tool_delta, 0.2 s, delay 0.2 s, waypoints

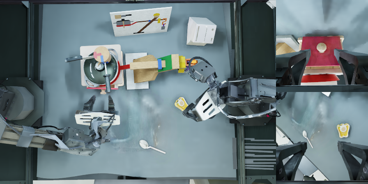R 181 656 -19, -42 89 -18, 73 45 51, 60. L -126 774 12, -1 77 64, -100 -2 1, 48. Camera 848, 1 100 5, 100 -1 0

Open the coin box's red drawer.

R499500502500500500501 L498501515501500500499
